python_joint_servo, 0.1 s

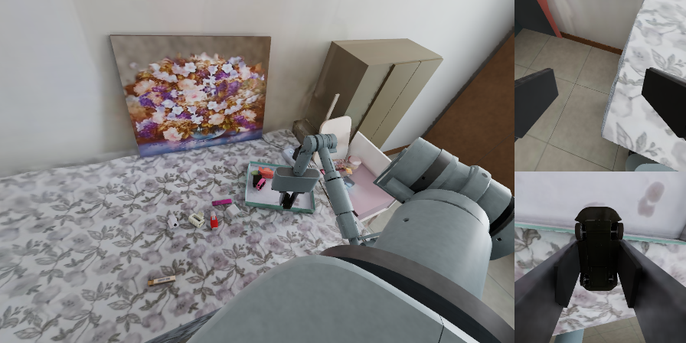R joints 105 -67 -57 -95 19 111 14, 319 -614 84, 0 1 -100, -69 -72 0, 35. L joints -85 -89 105 -118 14 60 -15, 526 400 109, 69 0 -73, 0 -100 0, 88. Base. Head -48 52. Camera 106 -43 862, 37 -56 -74, -72 -67 15
right.servo_j([1.838, -1.166, -0.997, -1.658, 0.324, 1.934, 0.249])
right.gripper.move(0.035)
left.servo_j([-1.479, -1.551, 1.827, -2.066, 0.247, 1.044, -0.268])
left.gripper.move(0.088)
base.move(0.000, 0.000, 0.000)
head.move(-0.837, 0.906)

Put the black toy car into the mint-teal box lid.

right.servo_j([1.821, -1.110, -0.919, -1.583, 0.346, 1.905, 0.218])
right.gripper.move(0.030)
left.gripper.move(0.087)
